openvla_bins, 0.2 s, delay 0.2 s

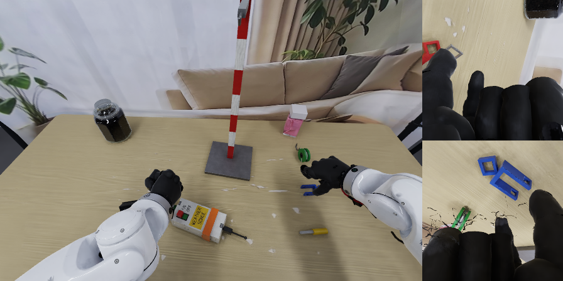R 335 141 622, -26 66 70, 4 74 -68, 41, tips 3 -122 207, 15 -166 198, -4 -128 129, 4 -129 100, 23 -132 101. L -153 154 553, -48 45 75, 36 -68 64, 30, tips -17 140 196, -5 173 188, -21 139 96, -6 135 87, 10 128 81. Camera 621, -1 -68 -74

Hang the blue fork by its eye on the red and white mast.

128 128 129 128 128 128 116 128 128 128 128 128 128 128 128 128 128 128 128 128 128 128 128 128 128 128 128 128 94 128 128 128 128 128 128 128 128 128 128 128 128 128 128 128
